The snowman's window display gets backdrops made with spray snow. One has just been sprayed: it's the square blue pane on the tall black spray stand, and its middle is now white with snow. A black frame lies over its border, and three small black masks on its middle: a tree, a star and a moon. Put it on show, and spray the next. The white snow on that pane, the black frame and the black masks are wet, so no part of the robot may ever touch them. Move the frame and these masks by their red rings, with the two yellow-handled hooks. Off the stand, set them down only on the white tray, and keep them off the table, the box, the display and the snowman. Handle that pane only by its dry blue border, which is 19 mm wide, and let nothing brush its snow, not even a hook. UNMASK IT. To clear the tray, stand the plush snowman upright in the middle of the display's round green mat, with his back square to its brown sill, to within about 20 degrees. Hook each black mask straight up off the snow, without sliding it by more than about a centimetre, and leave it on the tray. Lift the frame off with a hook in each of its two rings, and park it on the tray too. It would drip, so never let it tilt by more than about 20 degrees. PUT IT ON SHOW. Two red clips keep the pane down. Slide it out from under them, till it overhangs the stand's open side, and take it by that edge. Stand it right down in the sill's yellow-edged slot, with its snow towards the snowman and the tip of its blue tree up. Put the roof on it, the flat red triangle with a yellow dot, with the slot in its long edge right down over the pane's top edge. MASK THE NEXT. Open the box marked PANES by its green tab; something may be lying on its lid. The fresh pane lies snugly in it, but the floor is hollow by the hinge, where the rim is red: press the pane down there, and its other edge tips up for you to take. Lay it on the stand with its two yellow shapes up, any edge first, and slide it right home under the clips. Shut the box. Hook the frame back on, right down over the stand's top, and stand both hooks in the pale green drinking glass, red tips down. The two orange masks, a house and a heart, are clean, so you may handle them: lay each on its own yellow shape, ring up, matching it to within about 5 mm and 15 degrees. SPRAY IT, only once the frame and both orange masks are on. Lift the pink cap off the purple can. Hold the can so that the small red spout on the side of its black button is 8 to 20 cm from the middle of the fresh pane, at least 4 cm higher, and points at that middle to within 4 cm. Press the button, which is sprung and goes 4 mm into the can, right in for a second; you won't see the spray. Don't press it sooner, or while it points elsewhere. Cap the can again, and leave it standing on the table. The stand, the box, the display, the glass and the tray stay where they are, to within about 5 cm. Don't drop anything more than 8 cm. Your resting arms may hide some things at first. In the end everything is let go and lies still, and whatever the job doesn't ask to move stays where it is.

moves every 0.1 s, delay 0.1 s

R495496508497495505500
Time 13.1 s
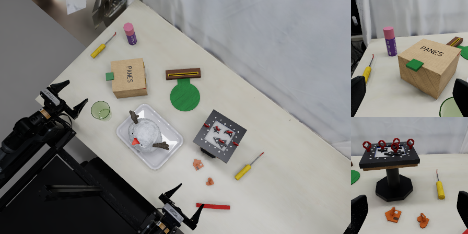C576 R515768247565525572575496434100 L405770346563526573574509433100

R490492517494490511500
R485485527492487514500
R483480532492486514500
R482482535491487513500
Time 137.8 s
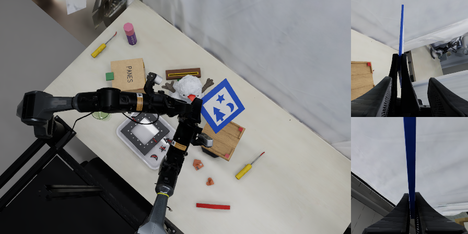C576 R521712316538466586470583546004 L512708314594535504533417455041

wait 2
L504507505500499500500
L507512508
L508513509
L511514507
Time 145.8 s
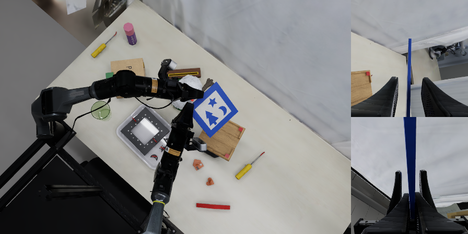C576 R514712313534468589471586542004 L522711325594535500532415459026

L508503498
L508503498
L505502497
L502501497
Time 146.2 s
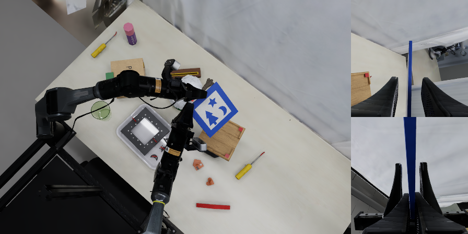C576 R514712313534468589471586542004 L525712325594535500532415459026

L501500497
L500499497
L500499497
L500500497
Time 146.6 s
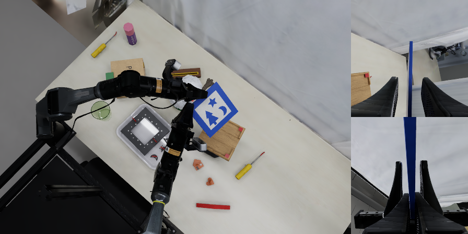C576 R514712313534468589471586542004 L525712325593536500533415459026

L500500497
L500500498
hold
hold
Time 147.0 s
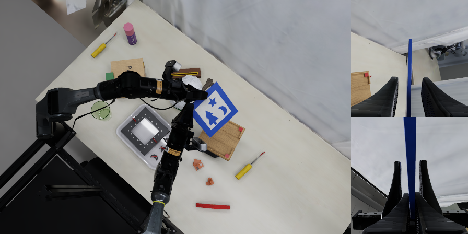C576 R514712313534468589471586542004 L525713324593536500533415459026

hold
L500500500500500500474
L500500500500500500474
L500500500500500500489
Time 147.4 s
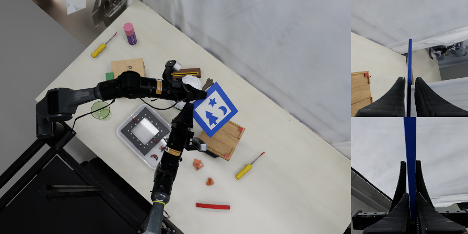C576 R515712313534468589471586542004 L525713324593536500533415459007

hold
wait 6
R500500500500500500527
R500500500500500500527
R500500500500500500518
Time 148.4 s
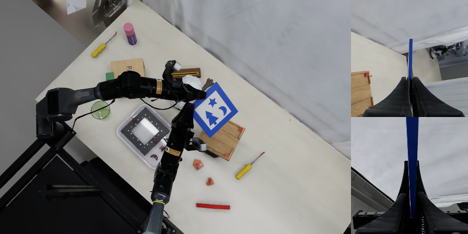C576 R515712313534468589472586542027 L525713324593536500533415459004

L500498500
L500497500
L500497500
L500497500
R496505488 L500497500
R491510475 L500498500
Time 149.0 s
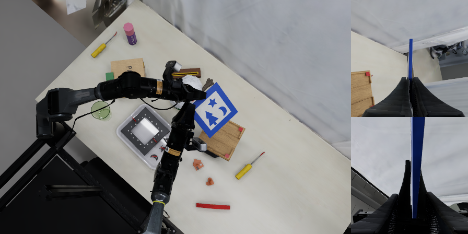C576 R514712312533468589472586542030 L525713324593536500533415459004

R494519470496501497521 L500498500
R500525471493503495521
R505527479490505492510 L496504514504501502497
R508528486488505490500 L493509528510501503497
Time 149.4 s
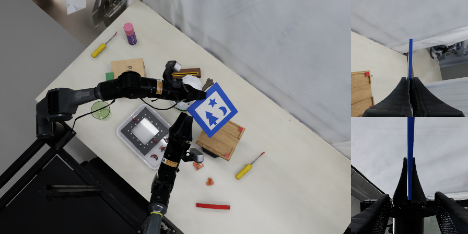C576 R512717304533470590474589539050 L525713324593536500533415459004

R509527489487505490500 L490514538514501505497
R510530491486504490500 L487517543515502506497
R510532491485504490500 L484517542515503507497
R509532491485504490500 L484514538515504506497
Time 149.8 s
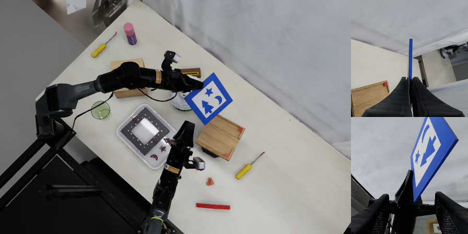C576 R515724300535477591486595529050 L523717336591541504536424447004

R509531491485504490500 L482512537515504506497
R509531491485504490500 L481512537515504506497
R510531491485504491500 L480512537514504506497
R510532491485504491500 L479513537514505506497
